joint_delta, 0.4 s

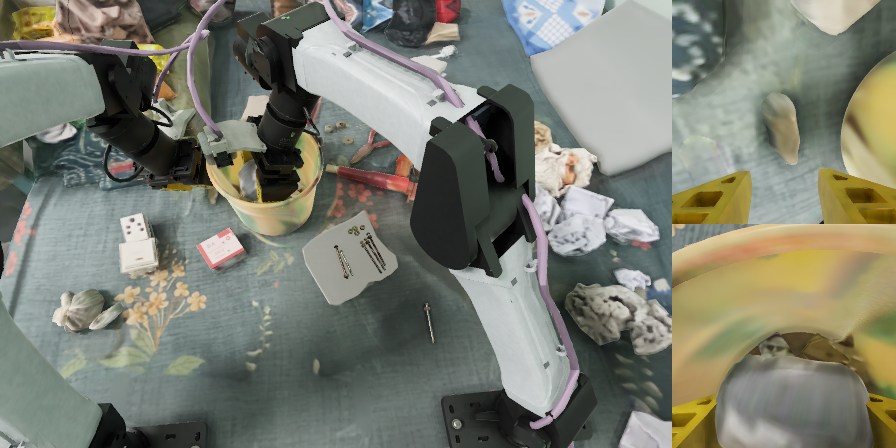R joints 35 141 131 -74 -27 -73, 364 89 89, -19 42 -89, 94 34 -4, 61. L joints -3 115 81 -50 16 2, 391 197 49, 9 -27 -96, -11 -96 26, 34. Camera 48 18 552, 45 -9 -89, -9 -99 6

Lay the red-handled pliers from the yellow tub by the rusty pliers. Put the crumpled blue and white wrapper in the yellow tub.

R497492418592501497497 L462538472587440437501
